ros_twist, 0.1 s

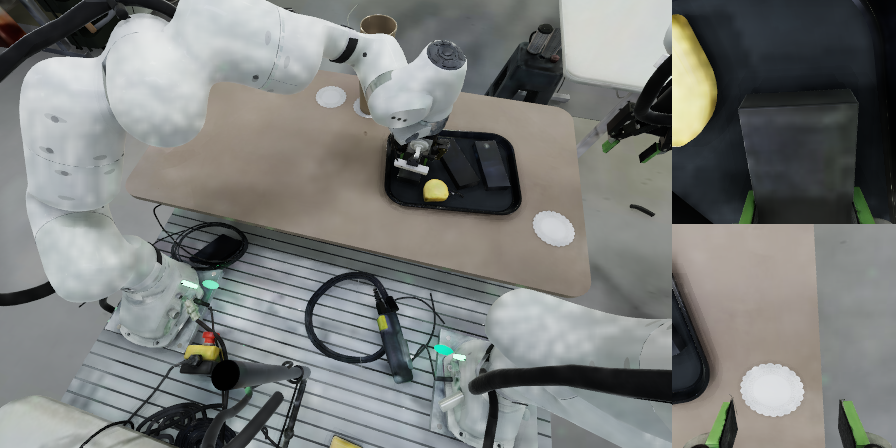R 459 -558 177, -5 5 -100, -7 -100 -5, 71. L 473 -147 21, 15 -1 -99, 4 100 0, 58. Camera -104 -95 703, 43 13 -89, 26 -97 -2

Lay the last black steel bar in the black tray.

right_twist: {linear: {x: 0.000, y: 0.000, z: 0.000}, angular: {x: 0.00, y: 0.00, z: 0.00}}
right_gripper: {position: 0.071}
left_twist: {linear: {x: 0.000, y: 0.000, z: 0.000}, angular: {x: 0.00, y: 0.00, z: 0.00}}
left_gripper: {position: 0.024}
